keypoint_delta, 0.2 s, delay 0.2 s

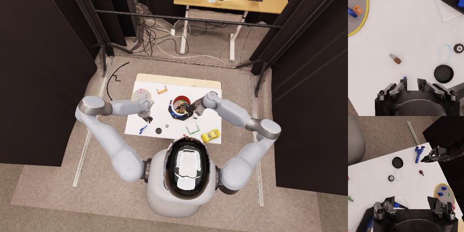R 54 1194 422, -63 78 1, -67 -55 51, 69. L -186 1323 383, -1 100 -9, 88 -4 -48, 23. Camera 1400, 1 95 31, 100 -1 0

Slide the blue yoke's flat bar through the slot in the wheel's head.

R500500500503503498497498502 L489508492491501494489499509
